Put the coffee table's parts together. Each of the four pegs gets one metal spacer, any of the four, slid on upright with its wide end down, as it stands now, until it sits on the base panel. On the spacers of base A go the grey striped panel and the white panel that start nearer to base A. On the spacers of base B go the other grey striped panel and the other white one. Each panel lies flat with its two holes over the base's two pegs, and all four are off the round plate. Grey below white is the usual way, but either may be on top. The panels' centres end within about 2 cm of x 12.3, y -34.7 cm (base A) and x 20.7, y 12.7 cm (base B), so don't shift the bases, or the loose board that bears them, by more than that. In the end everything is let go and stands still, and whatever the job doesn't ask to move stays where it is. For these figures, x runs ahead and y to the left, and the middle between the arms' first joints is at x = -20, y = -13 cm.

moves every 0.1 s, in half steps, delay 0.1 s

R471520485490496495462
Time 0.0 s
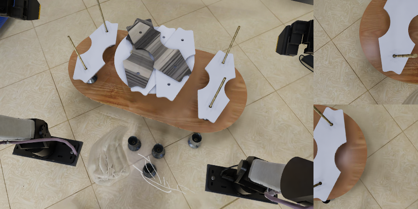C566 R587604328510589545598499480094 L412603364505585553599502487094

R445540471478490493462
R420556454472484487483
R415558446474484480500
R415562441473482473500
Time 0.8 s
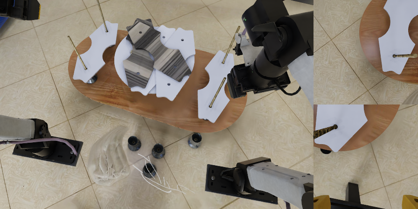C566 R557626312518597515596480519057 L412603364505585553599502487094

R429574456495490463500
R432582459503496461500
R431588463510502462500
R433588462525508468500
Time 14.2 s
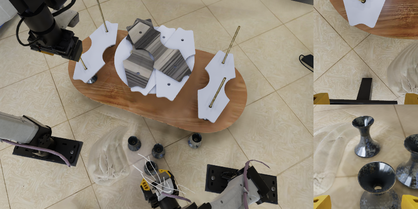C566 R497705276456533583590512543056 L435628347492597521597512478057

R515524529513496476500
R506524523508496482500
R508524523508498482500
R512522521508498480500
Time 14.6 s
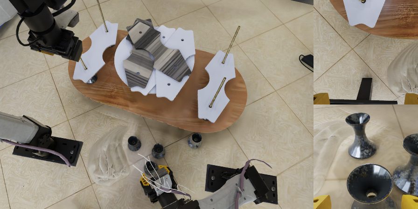C566 R497708280457532584590507543056 L435628347492597521597512478057

R509520518505496485500
R506520517504496488500
R512518515505496483500
R514518514505498483500
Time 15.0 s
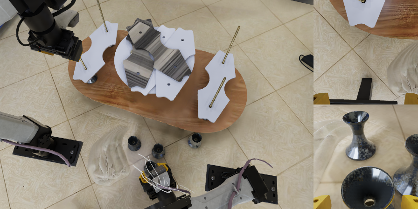C566 R496710282457531585590505544056 L435628347492597521597512478057

R509518512502498487500
R507518512500498489500
R505514509501498491500
R506512506501498491500
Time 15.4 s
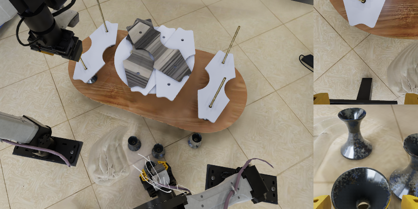C566 R496711283458532585590503544056 L435628347492597521597512478057

R507510502502498493500
R505508502
R505508502
R504508501
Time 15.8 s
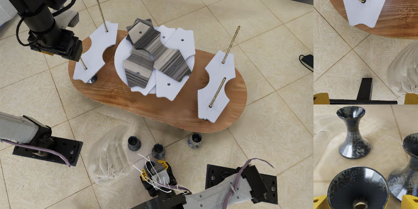C566 R496711283457532585590502544056 L435628347492597521597512478057

R505508502
R505508502
R503510501499498496500
R500512500497498497500
R500512500
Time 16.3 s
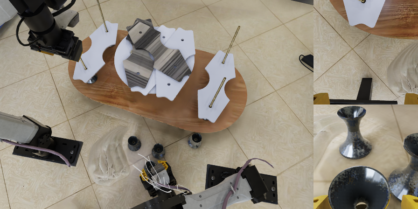C566 R496711283457532585590502545056 L435628347492597521597512478057

R502512499
R502510499
R503510501
R501508502
R503508501
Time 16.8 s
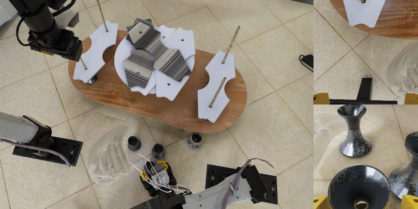C566 R496712283457532584589502545056 L435628347492597521597512478057

R503508501
R502508499
R504508499
R503508497
R503508497
R501506496
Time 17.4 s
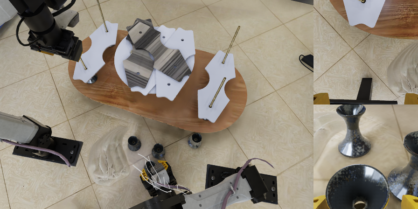C566 R497712284458533585589500545056 L435628347492597521597512478057

R501506496
R499506496
R499506496
R499504496
R498506494
R498506494
R499506496
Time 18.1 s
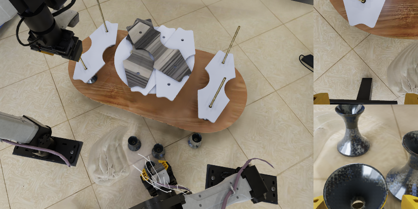C566 R497712284458533585590500545056 L435628347492597521597512478057

R499506496496500501500
R499506496
R496506495
R496504495
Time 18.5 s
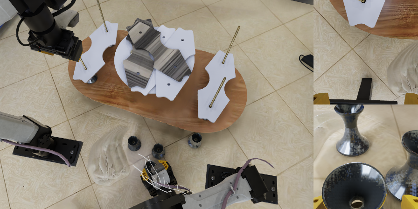C566 R497712284458533585590500544056 L435628347492597521597512478057

R496504495
R498504494
R498504494
R496504495
R496504495
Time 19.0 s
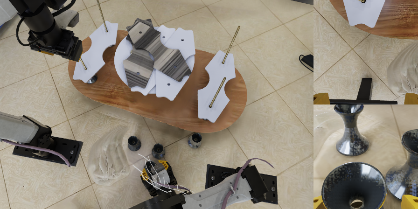C566 R497712284458533585590500544056 L435628347492597521597512478057

R496504495
R494504494
R488504491
R490504491496498501495
R491502493496498501495
R494502494496498501492
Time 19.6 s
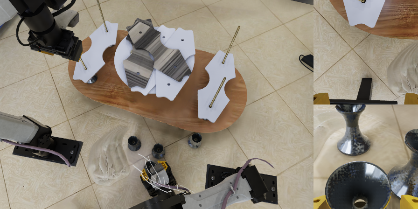C566 R496713284458533585590499544052 L435628347492597521597512478057

R494502494496498501492
R494502494496498501492
R494502494496498501492
R494502494496498501492
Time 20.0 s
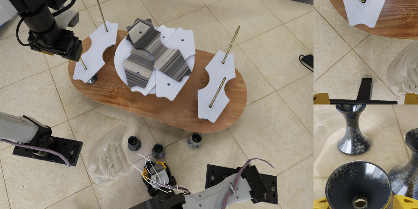C566 R496713284458533585590499544041 L435628347492597521597512478057

R494500494497500503492
R496500495499500503492
R497498497497500503492
R497496497499500503492
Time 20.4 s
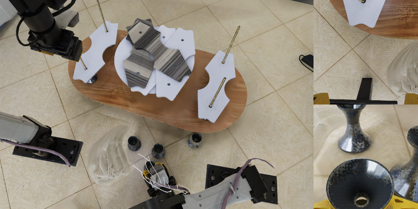C566 R496713283458534584590499544027 L435628347492597521597512478057

R497496497499500503492
R497496497499500503492
R497496497499500503492
R497498497499500503492
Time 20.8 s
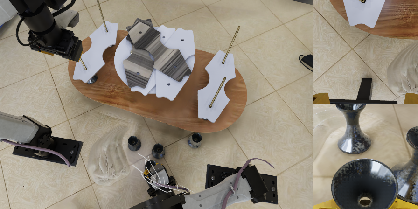C566 R496713283459533585590500544021 L435628347492597521597512478057

R497500497498498501492
R496500495496498501492
R497500497498498501495
R497500497498498501495
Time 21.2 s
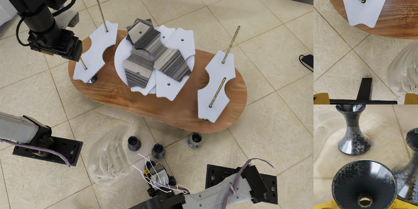C566 R496713283459533585590500544020 L435628347492597521597512478057

R497500497497498499506
hold
hold
hold
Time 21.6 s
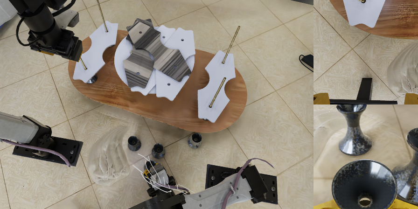C566 R496713283458533585590501544020 L435628347492597521597512478057

R499500496
hold
R499478498
R499454498
R497422497
R497404497499500504500
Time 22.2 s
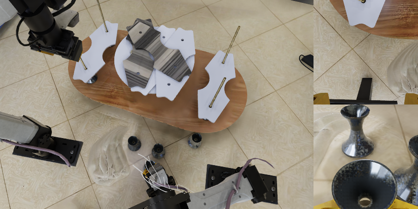C566 R496707283458536584589499545020 L435628347492597521597512478057

R501386502499500504500
R506376506499502503500
R521372522498506501500
R527372535499512503500
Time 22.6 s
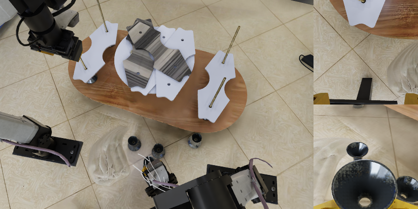C566 R496687283459537583589497545020 L435628347492597521597512478057

R540378552499518503500
R544384557498520507500
R550390561498522507500 L520524484498504511500
R557394563501524504500 L537548467494508524500
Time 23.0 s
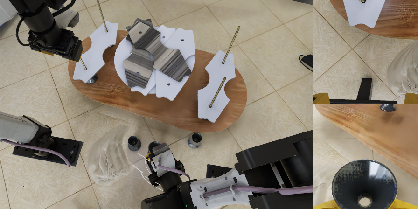C566 R502668290467538586593498537020 L436628347492597521597513478057

R558396560501524504500 L552580449495512538500
R550388556503522508500 L551602448498510547500
R548382555502522510500 L553608447511510549500
R553382553502520506500 L549604448524512549500
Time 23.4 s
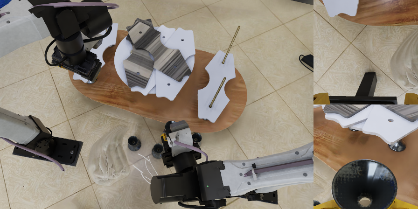C566 R515650301480539590597498522020 L448641336478595521588529463057

R561384550503520503500 L549600446536514542500
R564386547503520503500 L547598449546516534500
R571388544503520501500 L546594450555518523500
R577392542504522501500 L546590450562522512500
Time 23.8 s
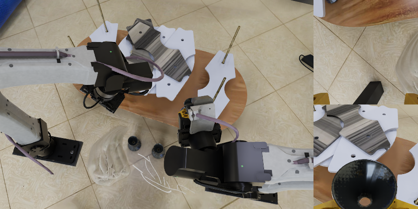C566 R528632309492539592600500509020 L461657325468585541576549457057

R580400539506526500500 L543584453563522498500
R584406538508528497500 L541578455564524490500
R581422537508534499500 L538570459561522480500
R579440535508540499500 L539566460558524473500
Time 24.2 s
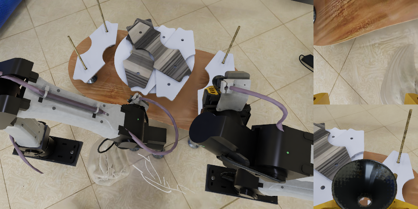C566 R542617315508536593600503491020 L472670313483572567573556459057

R567462533510544509500 L537560461553522464500
R560474536513548519500 L537554461549522459500
R541490536514546527500 L535548462543522453500
R526502535515544531500 L537544461539522448500
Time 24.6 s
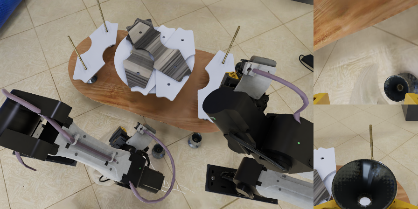C566 R552615320527534590594510468020 L482681303509558581580545459057

R506514530508530516500 L533540463533520445500
R495520523501518504500 L533540463529518445500
R493520517498510494500 L531538468525516444500
R493518515497508491500 L528536471523516445500
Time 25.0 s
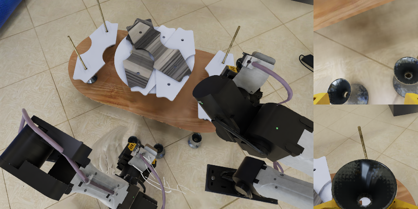C566 R551618323534536587590514459020 L491688292534545583586520454057

R496516512497508491500 L519534482521512452500
R496514512498508490500 L512534493519510459500
R501506508502506493500 L504534511518506474500
R504498505502506495500 L495534527520504491500
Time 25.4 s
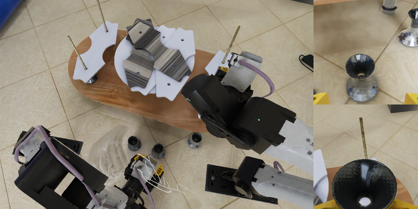C566 R549621325536538585591508458020 L498694287548534581587497450057

R508496504503506497500 L487532534520502503500
R508496504503506497500 L482532538523502511500
R508496504503506497500 L479522537521500512500
R508496504505506496500 L476514534519500512500
